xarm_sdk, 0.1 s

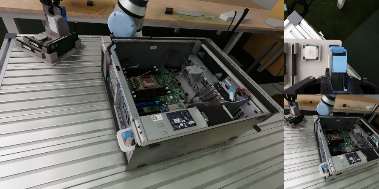R -59 -346 132, 0 0 -100, -71 71 0, 28. Camera 747 -278 470, -58 36 -73, 32 93 20
arm.set_servo_cartesian([-59.0, -346.0, 131.5, -179.9, -0.2, -135.1])
arm.set_gripper_position(275)

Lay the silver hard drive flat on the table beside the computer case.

arm.set_servo_cartesian([-58.7, -344.8, 133.4, -180.0, -0.2, -135.0])
arm.set_gripper_position(2)
